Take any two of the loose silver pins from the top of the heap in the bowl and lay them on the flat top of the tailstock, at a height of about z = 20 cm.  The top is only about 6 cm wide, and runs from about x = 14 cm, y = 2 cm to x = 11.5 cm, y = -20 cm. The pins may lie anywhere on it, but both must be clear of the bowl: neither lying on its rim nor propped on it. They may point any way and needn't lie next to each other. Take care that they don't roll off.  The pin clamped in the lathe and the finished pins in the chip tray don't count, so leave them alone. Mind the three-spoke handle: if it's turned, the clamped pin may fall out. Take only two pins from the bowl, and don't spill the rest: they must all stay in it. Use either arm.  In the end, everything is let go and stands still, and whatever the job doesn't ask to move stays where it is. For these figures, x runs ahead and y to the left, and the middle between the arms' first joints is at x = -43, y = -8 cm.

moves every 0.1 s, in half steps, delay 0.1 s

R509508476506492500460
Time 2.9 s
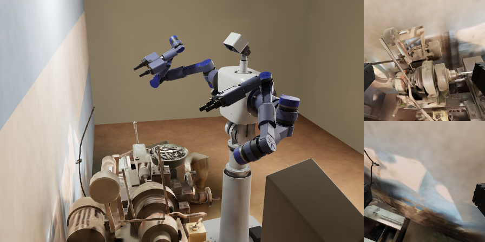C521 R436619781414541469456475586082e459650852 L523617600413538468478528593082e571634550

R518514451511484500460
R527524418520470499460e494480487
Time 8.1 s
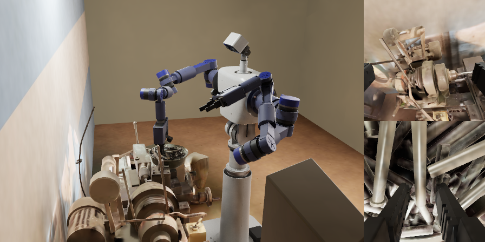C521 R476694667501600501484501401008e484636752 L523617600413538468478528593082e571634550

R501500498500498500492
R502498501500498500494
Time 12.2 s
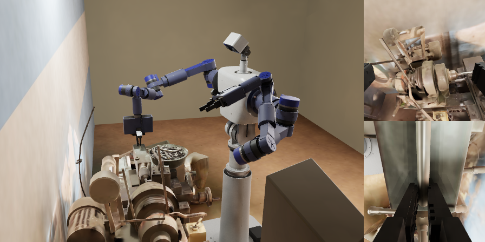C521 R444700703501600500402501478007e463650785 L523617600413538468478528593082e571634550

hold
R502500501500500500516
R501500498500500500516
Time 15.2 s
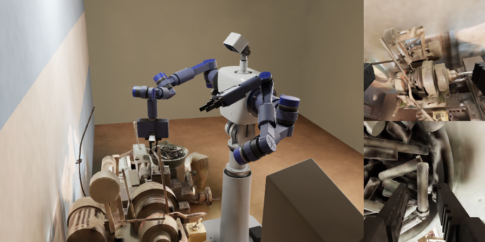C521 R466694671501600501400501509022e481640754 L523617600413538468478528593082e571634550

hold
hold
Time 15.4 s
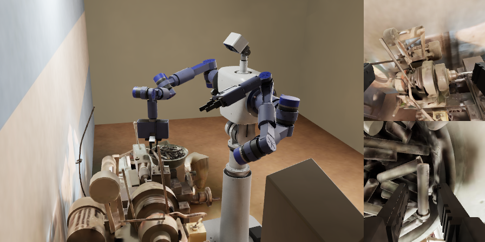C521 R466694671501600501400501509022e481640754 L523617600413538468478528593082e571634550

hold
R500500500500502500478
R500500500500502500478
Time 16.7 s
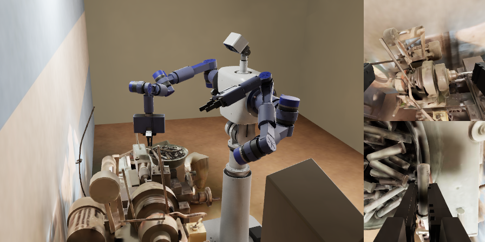C521 R458688676501600500400501496007e478636758 L523617600413538468478528593082e571634550

R445524535500472500494
R462538522500478500494
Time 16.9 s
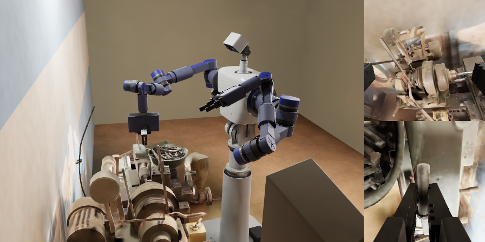C521 R451690680500600500401500485007e475637761 L523617600413538468478528593082e571634550

R481542512500488500494
R494540504500496500494
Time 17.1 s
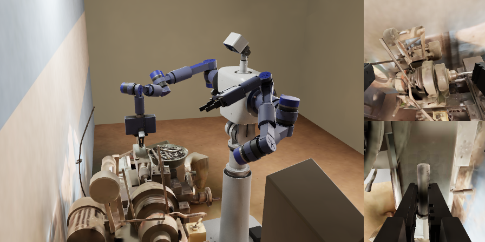C521 R449694682501600500402501479007e474639763 L523617600413538468478528593082e571634550

R497530501
R499520502
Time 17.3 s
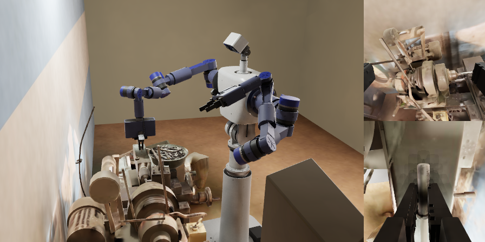C521 R449698682501600500402501478007e474641763 L523617600413538468478528593082e571634550

R499510502
hold
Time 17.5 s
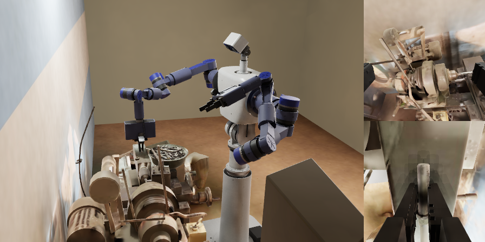C521 R449699682501600500402501478007e474642764 L523617600413538468478528593082e571634550

hold
hold
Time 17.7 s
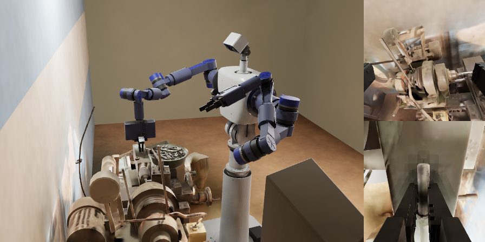C521 R449699682501600500402501478007e474642764 L523617600413538468478528593082e571634550

R500502500
R500504500
R500504500
R500504500
R500504500
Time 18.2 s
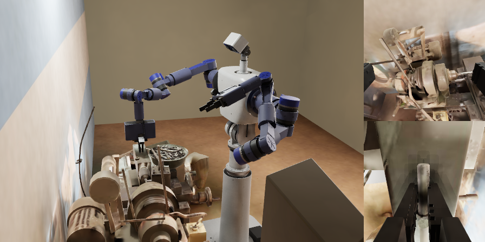C521 R449700682501600500402501478007e474643764 L523617600413538468478528593082e571634550

R500506500
R500506500
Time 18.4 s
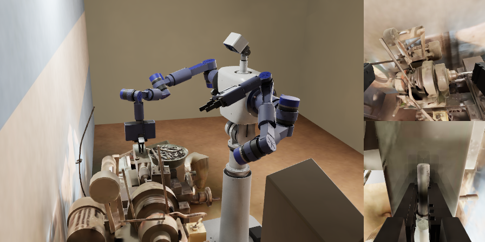C521 R449700682501600500402501478007e474643764 L523617600413538468478528593082e571634550

R500504500
R500500500
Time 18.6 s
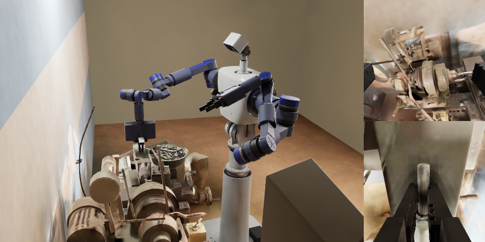C521 R449700682501600500402501478007e474643764 L523617600413538468478528593082e571634550

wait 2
R499498502
R499496502
hold
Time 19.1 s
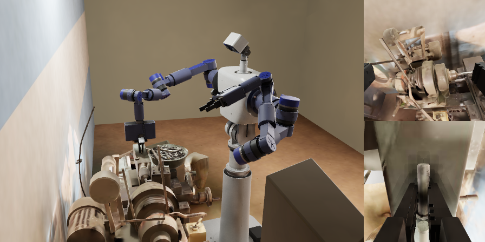C521 R449700682501600500402501478007e473643764 L523617600413538468478528593082e571634550

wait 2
R500500500500500500518
R500500500500500500518
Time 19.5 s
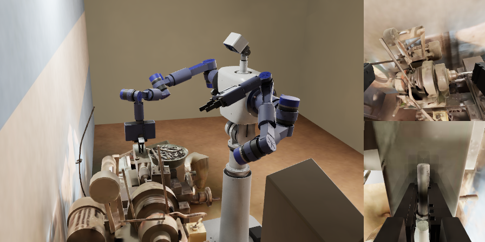C521 R449700682501600500402501478011e473643764 L523617600413538468478528593082e571634550

R500500500500500500512
hold
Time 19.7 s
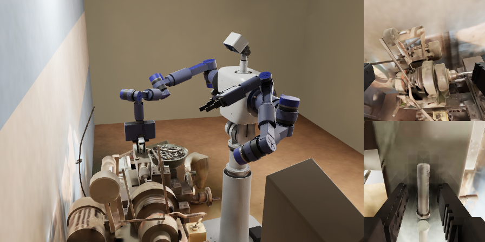C521 R449700682501600500402501478023e473643764 L523617600413538468478528593082e571634550

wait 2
R499478502
R499458502
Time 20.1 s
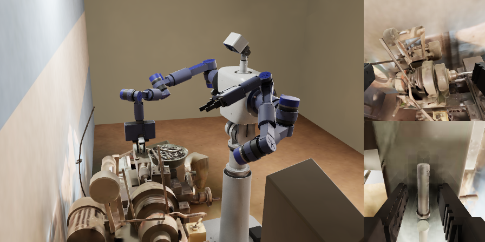C521 R449699682501600500402501478023e473642764 L523617600413538468478528593082e571634550

R499432508
R497414514
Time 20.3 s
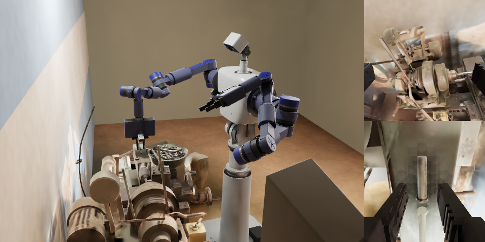C521 R449692683501600500402501478023e473639764 L523617600413538468478528593082e571634550

R493424519
R494438523
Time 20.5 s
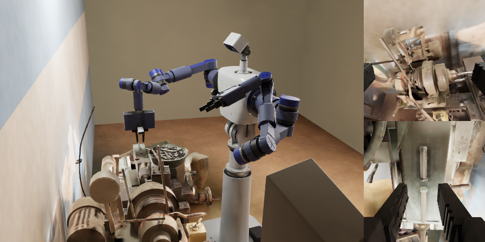C521 R448683685500600500402500478023e472635765 L523617600413538468478528593082e571634550

R495458519
R495474513
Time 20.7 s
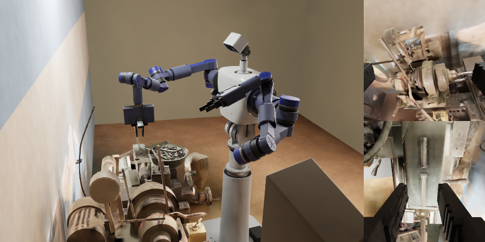C521 R447678687500600500402500478023e471633766 L523617600413538468478528593082e571634550

R498486506
R499496502
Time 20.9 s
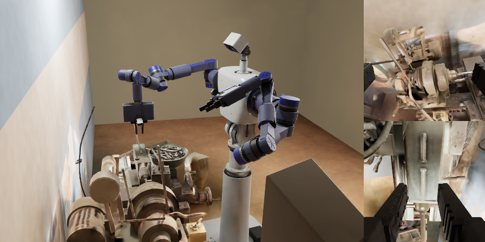C521 R447677688501600500402501478023e470632767 L523617600413538468478528593082e571634550

hold
hold
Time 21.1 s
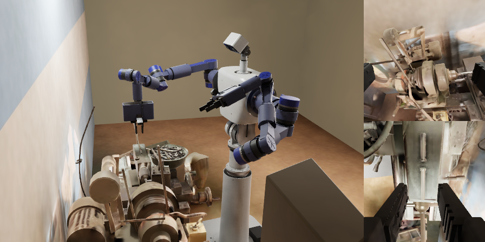C521 R447677688501600500402500478023e470632767 L523617600413538468478528593082e571634550

hold
hold
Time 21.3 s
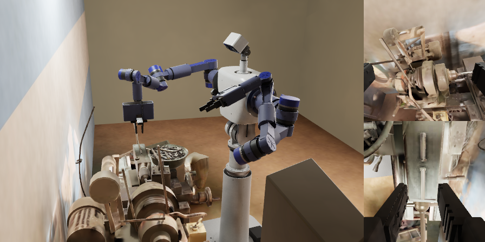C521 R447677688501600500402501478023e470632767 L523617600413538468478528593082e571634550

hold
hold
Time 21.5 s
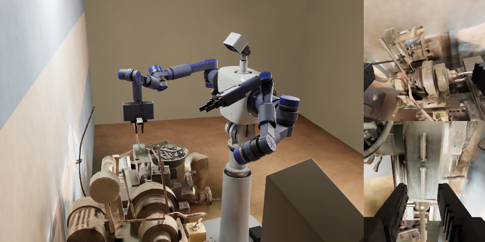C521 R447677688501600500402501478023e470632767 L523617600413538468478528593082e571634550

hold
hold
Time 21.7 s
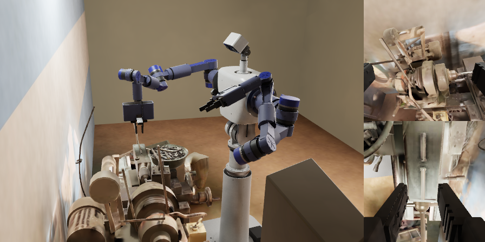C521 R447677688501600500402501478023e470632767 L523617600413538468478528593082e571634550

hold
hold
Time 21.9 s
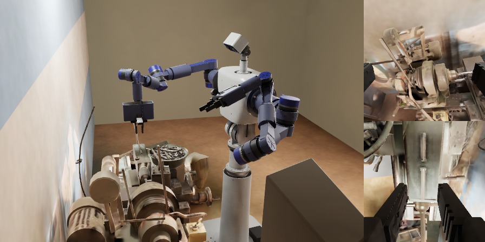C521 R447677688501600500402501478023e470632767 L523617600413538468478528593082e571634550

hold
hold
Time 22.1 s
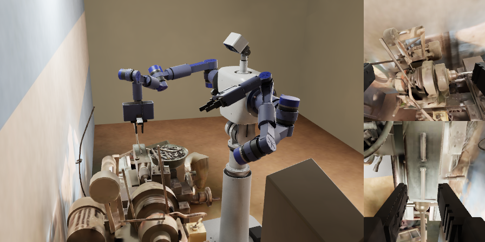C521 R447677688501600500402501478023e470632767 L523617600413538468478528593082e571634550

done
